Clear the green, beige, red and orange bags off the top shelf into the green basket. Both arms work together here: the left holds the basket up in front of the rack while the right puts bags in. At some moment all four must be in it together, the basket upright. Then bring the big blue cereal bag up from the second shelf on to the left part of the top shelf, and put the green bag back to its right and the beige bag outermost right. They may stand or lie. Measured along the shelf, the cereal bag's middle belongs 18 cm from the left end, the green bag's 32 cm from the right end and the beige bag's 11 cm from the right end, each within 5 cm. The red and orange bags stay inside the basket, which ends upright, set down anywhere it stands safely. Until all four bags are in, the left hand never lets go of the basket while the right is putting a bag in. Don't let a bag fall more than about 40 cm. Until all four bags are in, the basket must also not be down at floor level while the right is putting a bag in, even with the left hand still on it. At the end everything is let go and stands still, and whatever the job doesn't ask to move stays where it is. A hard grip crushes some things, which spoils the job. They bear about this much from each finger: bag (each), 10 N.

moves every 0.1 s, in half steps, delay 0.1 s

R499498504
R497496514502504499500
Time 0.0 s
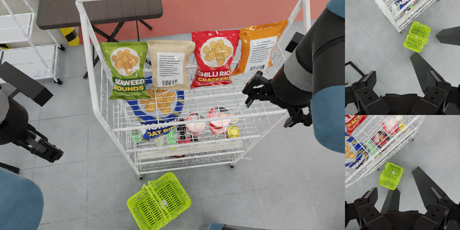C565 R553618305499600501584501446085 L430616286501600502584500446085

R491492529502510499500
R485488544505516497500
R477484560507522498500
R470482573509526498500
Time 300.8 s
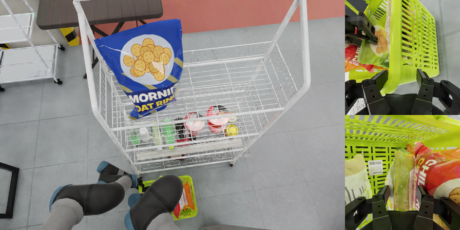C565 R489873277552585508584448513048 L450877295575557467437577490051

R501492504
R499496504
R497496505
R497496505
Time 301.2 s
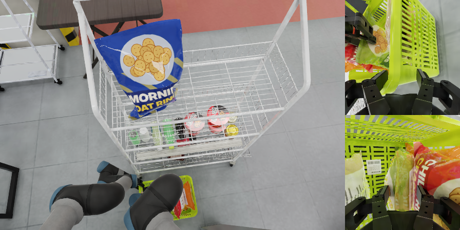C565 R490872277552585507584448513048 L450877295575557467437577490051

R497496505
R497498503
R497498503
R498498501
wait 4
R501496502
R506494501
R510492502
R510492502
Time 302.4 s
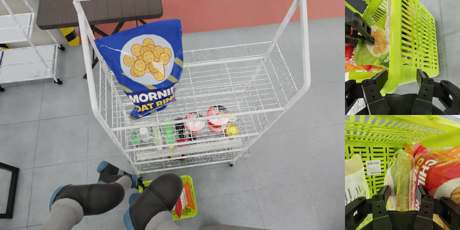C565 R491871278552585508584448513048 L450877295575557467437577490051

R506494501
R504498501
hold
hold
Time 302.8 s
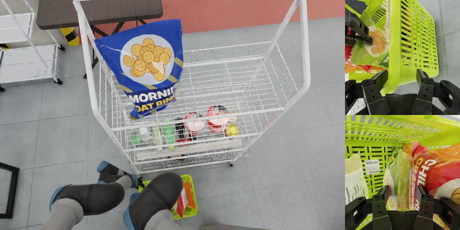C565 R492870278552585508584448513048 L450877295575557467437577490051

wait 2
R504498499
R508496500
R510494500
R510492502
R508494502
R504498501
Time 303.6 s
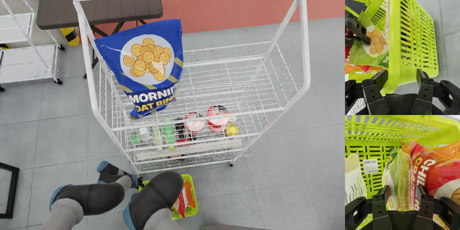C565 R493869278552585508584448513048 L450877295575557467437577490051

hold
hold
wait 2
R500502500500500502495
R500504500500502502495
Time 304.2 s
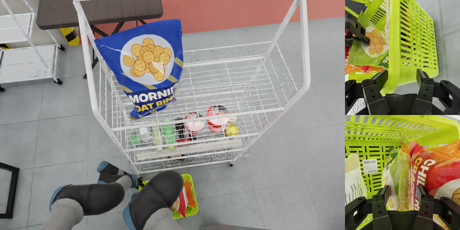C565 R493869278551585508584448513047 L450877295575557467437577490051

R500504500500502502495
R500504500
R500506500
R500506500500502500500
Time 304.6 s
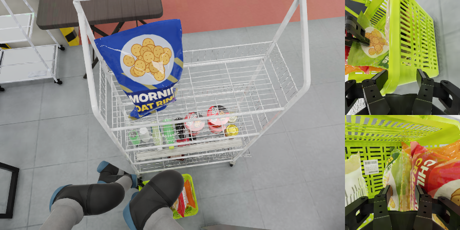C565 R493869279551586507585449512042 L450877295575557467437577490051

R500506500
R500506500500504500500
R498506500
hold
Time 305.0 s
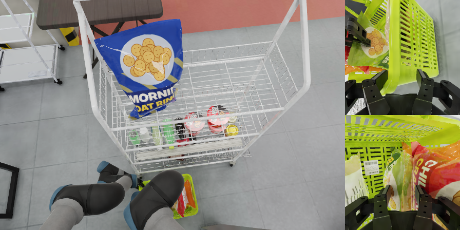C565 R493870279551586507585449511042 L450877295575557467437577490051

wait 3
R500502498
R502504499
R502506499
R502506499
R502504500
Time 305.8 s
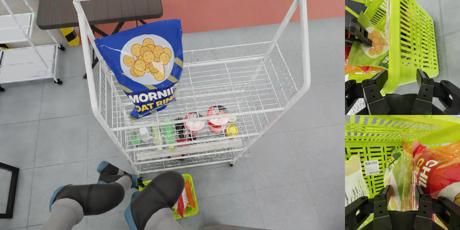C565 R493871279551586506585449511042 L450877295575557467437577490051

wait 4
R502502499
R503502497
R503504497
hold
hold
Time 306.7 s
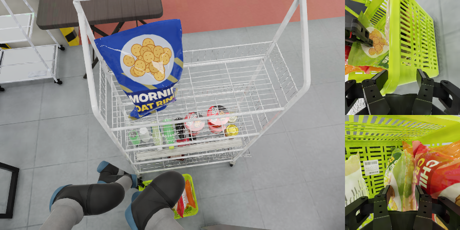C565 R493871279551586506585449510042 L450877295575557467437577490051

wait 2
R502500499
R503502497
R505502497
R503502497
hold
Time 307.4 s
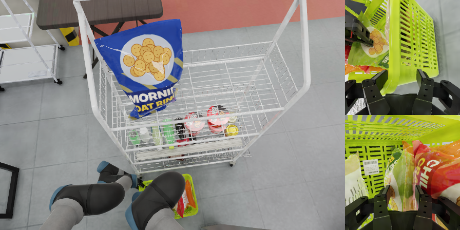C565 R494872278551586506585449510042 L450877295575557467437577490051

hold
hold
R502502499
R503504497
R505504497
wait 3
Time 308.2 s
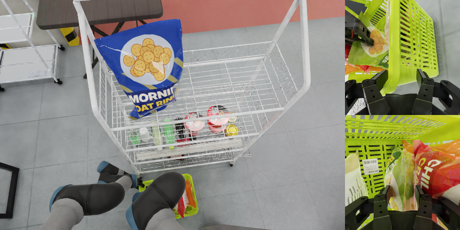C565 R494872278551586506585449511042 L450877295575557467437577490051

hold
hold
R502502499
R502502499
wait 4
R502502499
R502504499
R503504497
hold
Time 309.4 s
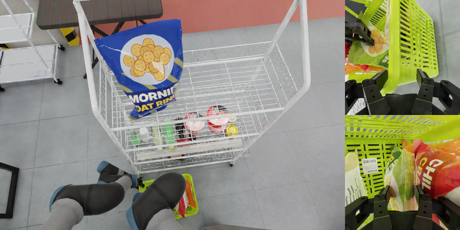C565 R495873277551586507585449511042 L450877295575557467437577490051

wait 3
R502502499
R505502497
R505504497
R502502499
hold
hold
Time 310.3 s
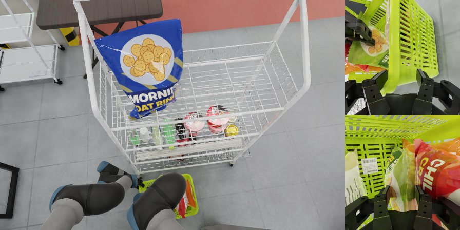C565 R495874277551586507585449510042 L450877295575557467437577490051

hold
R503502497
R505504497
R505504497
R505502497
R503500497
R503500497
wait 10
R505502497
R505504497
R505504497
R505502497
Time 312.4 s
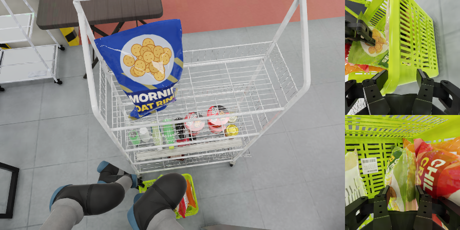C565 R495874277551586507585449510042 L450877295575557467437577490051

R505502497
R505502497
R505502497
R505502495
R505502497
R505502497
R505502497
R505500495
R505500495
R503500497
R502502499
hold
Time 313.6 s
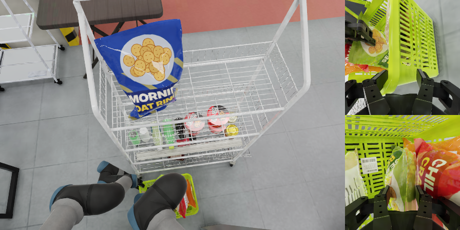C565 R496874277551586507585449511042 L451877295575557467437577490051

R503502497
R503500497
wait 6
R503502497
R505504497
R505504497
R505502497
R505502497
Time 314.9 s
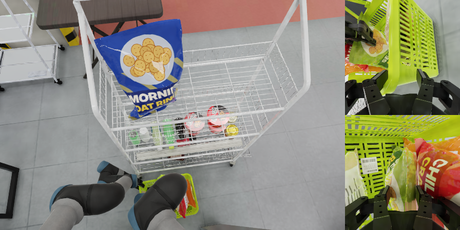C565 R496875277551586507585449510042 L451877295575557467437577490051

R505502497
R505502495
R505500495
R505500497
R505502497
R503502497
R503502497
R503500495
R503500497
R503500497
R503500497
R503500497
R505502495
R505502495
R508504494
R505502495
R505502495
R505502495
R505502495
R505502495
R505502495
R505502495
R505502495
R505502495
R505502495
R505502495
R505502495
R505502495
R508502494
R510504492
R510504492
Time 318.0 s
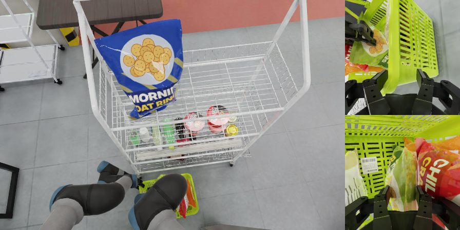C565 R496875277550586507585449510042 L451877295575557467437577490051

R510504492
R508502492
R508502492
R510504492
R508504492
R508502492
R508502492
R508502492
R508502494
R508502494
R508502494
R508502492
R508502492
R508504492
R511504490
R511504490
R511504490
R511504490
R511504490
R511502490
R511502490
R511504490
R511504490
R511504490
R511502490
R511502490
R511502490
R511502490
R511502490
R503498495
R498494500500500500500
R494490499 L499498498
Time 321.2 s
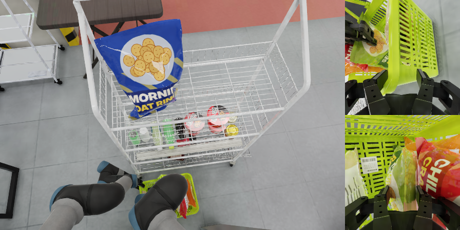C565 R496875277550586507586449510043 L451877295575557467437577490051

R490486500498500501500 L500494498
R484484500 L500488500
R477482501 L503484505
R469482501499500504500 L496478509
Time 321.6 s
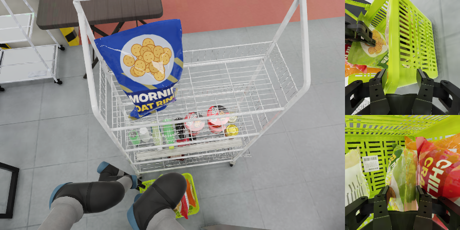C565 R495873276550586506586449511043 L451877294575557466437577490050

R463482501500500508500 L488474514
R468486503501500506500 L488476516
R468486503501500506500 L486478517
R468486503 L482478516
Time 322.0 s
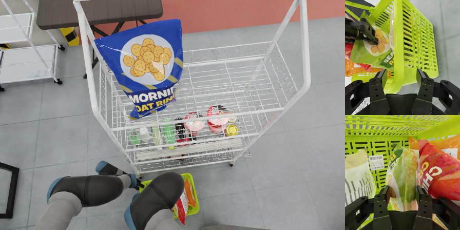C565 R492871275548588505587452511043 L449873295575557466437577490050

R464484504501500506500 L477476517
R468486504 L474480512503496497500
R468484504501500506500 L470482511503492495500
R470484503501500506500 L467484508504490493500
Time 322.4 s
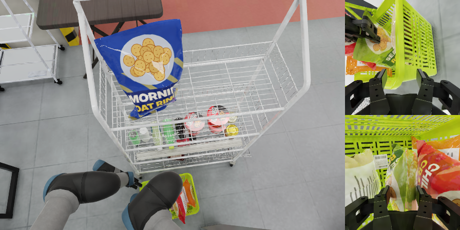C565 R488870275546589505588453511043 L445870296576557467438577490050

R470484505501500506500 L471484509503492495500
R472484505 L471486509505492495500
R471484507501498504500 L469486509505492495500
R472482505 L467488508505490495500
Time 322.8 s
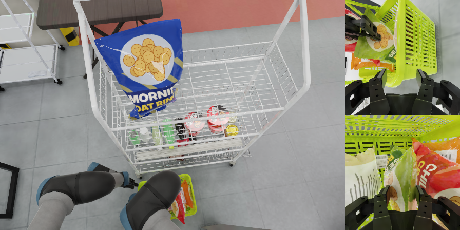C565 R486868275544589504589455511043 L440869296579555472441579488050

R472482505501498506500 L467488508503490495500
R476484506 L477490509503492497500
R478484507 L475490508503492497500
R478482507501500504500 L474492506502492499500
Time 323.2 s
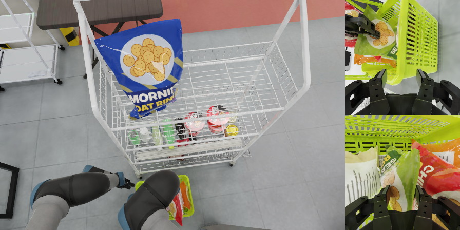C565 R483866274543590504590457512042 L435868295582553478443581486050

R476478506 L466492506502490499500
R473478508 L466494506502490500500
R475480508501500504500 L470494505502490500500
R476476506 L470494505500490500500
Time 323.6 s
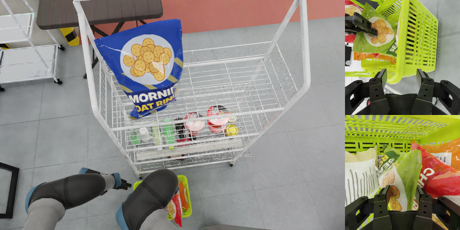C565 R482864274542591504590458512042 L430867295583553482444581483050

R478472507 L468494504500490498500
R477468509501500504500 L464494505502490499500
R477468509502500507500 L465496502502490499500
R478470507502500507500 L471496501502490500500
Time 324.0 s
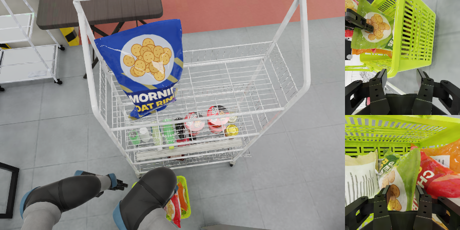C565 R480860274540591504591459512042 L425867294584553487446581480050

R476468506 L475496502500492500500
R476466506501500504500 L479496501500494500500
R473462508 L479496503500494500500
R475464508501500506500 L479498501502494500500
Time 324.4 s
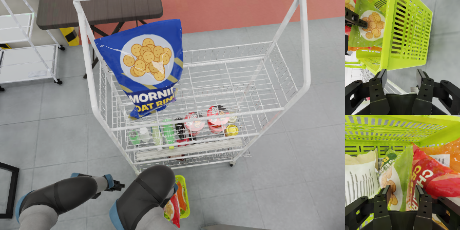C565 R479856274539592504591461511042 L420867294584553491446581477050

R477462509501498506500 L487496503
R478462507500498508500 L493496504
R479460509500500508500 L497496505
R479460509500500508500 L496496507
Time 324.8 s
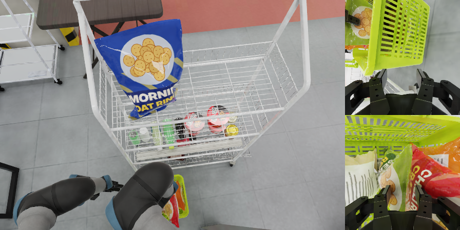C565 R477850274536593504592464512042 L419867293584553493447581477050

R481470510501500506500 L497498505
R481470510502500509500 L499498506
R483468510501500511500 L499498504
R483460510501500511500
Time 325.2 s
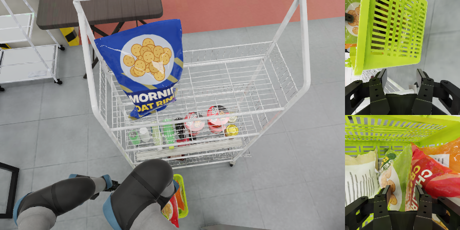C565 R476846274533594503594467512042 L418867294584553493447581477050

R483460510500500510500
R483466510500500508500
R483464510500500510500
R483464510502500509500
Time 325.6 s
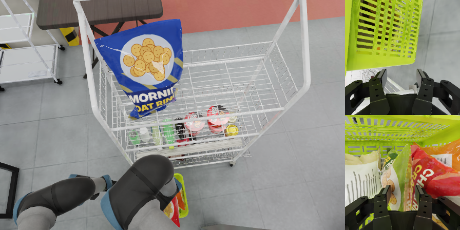C565 R475840274528596502595472512042 L418867294584553493447581477050

R485458511501500511500
R485460511500500510500
R485462509500500510500
R485464509500500508500
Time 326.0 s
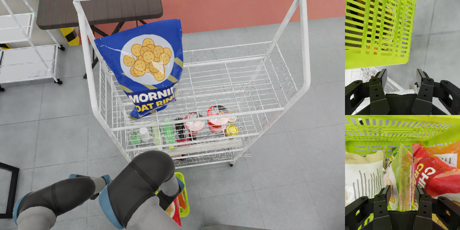C565 R474834274523597502596477512042 L418867294584553493447581477050

R487462509502498509500
R487458511500498508500
R487460509500498508500
R487462509500500508500
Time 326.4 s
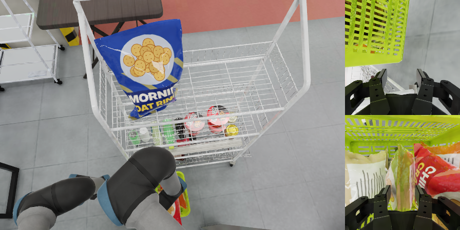C565 R474829275519598501597480513042 L418867294584553493447581477050

R489470510502500507500
R489472510502500507500
R489472510501498506500
R487472509501498506500
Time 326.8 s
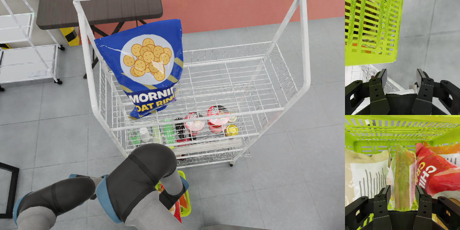C565 R474825275517599501598483513042 L418867294584553493447581477050

R487472509501498506500
R487476509502500507500
R490476508
R489478510
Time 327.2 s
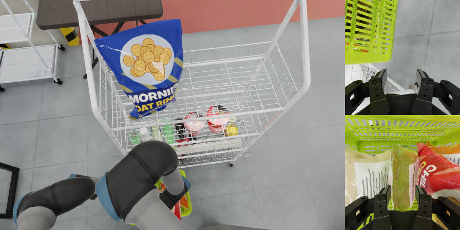C565 R474821275514599501598486514042 L418867294584553493447581477050

R490480508501500504500
R489482510
R490482508
R489482510501498504500
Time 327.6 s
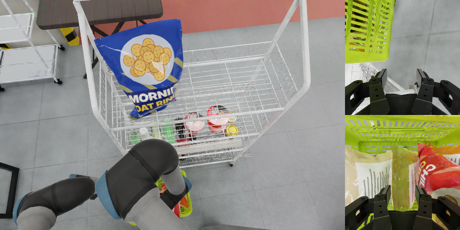C565 R474819275513599501598487514042 L418867294584553493447581477050

R489484510
R489484510
R488484507
R490484508
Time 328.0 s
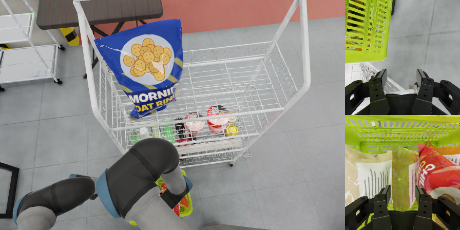C565 R474818275512599501598488515042 L418867294584553493447581477051

R490486508
R490486508501500504500
R488486507
R488486507
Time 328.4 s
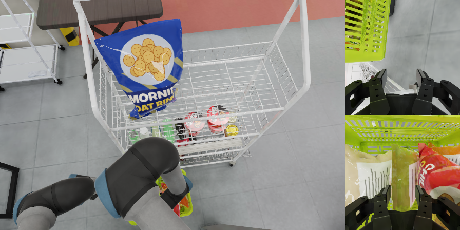C565 R474817275511599501598489515042 L418867294584553493447581477051

R489486510
R490486508
R490486508501500504500
R490486508
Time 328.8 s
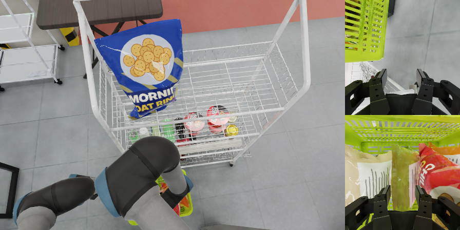C565 R474816275511599500598489515042 L418867294584553493447581477051

R490486508
R490488508
R488490507
R488492507
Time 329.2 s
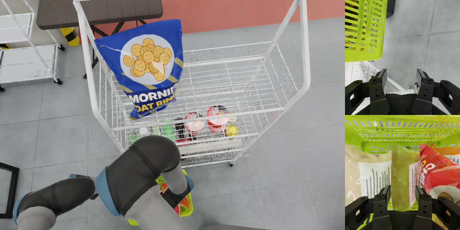C565 R474815275510599500598490515042 L418867294584553493447581477051

R490492508
R492494506
R495496503
R498498501
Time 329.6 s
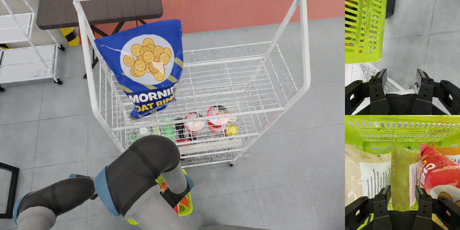C565 R473814276509600501598491515042 L418867294584553493447581477051

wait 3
R498508500
R498518500
R500528500
R502534499
R503536497
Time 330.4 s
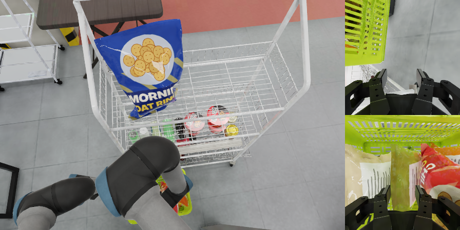C565 R472817276509600501598491515042 L418867294584553493447581477051

R503536497
R503536497
R505538497
R505538495
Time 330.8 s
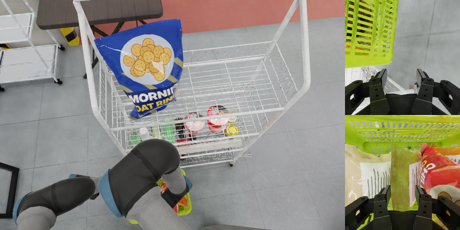C565 R472822276509600501598491515042 L418867294584553493447581477051

R505538495
R503528497
R503530497
R503532495
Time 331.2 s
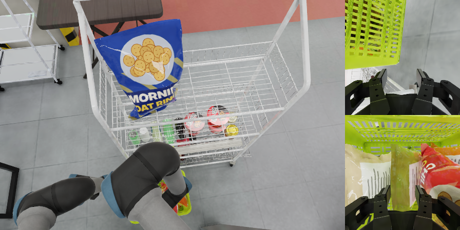C565 R472828276509600501598491515042 L418867294584553493447581477051

R505540495
R505538495
R505530495
R505530495
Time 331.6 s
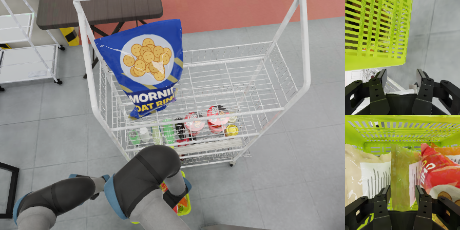C565 R472833276509600501598491515042 L418867294584553493447581477051

R505532497
R503538497
R505538497
R505530495
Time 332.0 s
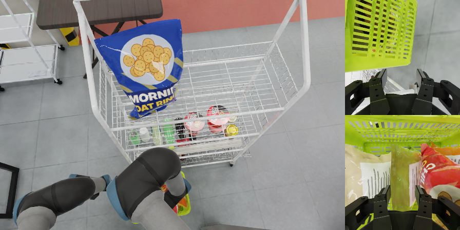C565 R472838276509600501598491515042 L418867294584553493447581477051

R505530495
R505532495
R505538495
R505538495
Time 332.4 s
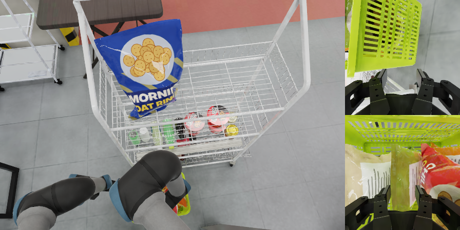C565 R472843276509600501598491515042 L418867294584553493447581477051

R505530497
R505530495
R505532495
R505538495
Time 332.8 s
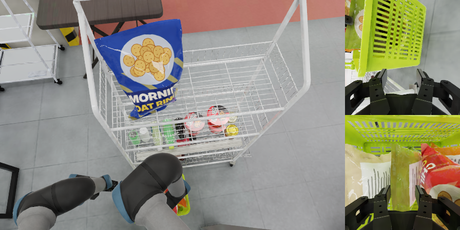C565 R472848276509600501598491515042 L418867294584553493447581477051

R505536495
R505524495
R505522495
R505524497
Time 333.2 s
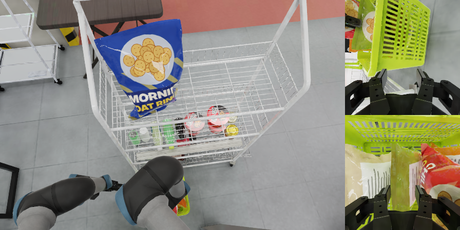C565 R472853276509600501598491515042 L418867294584553493447581477051

R505530495
R505520495
R505518495
R505518497
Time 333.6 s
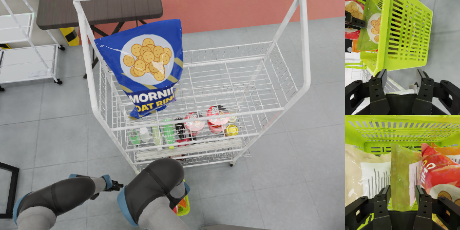C565 R472856276509600501598491515042 L418867294584553493447581477051

R505520495
R505518495
R505518495
R505518495
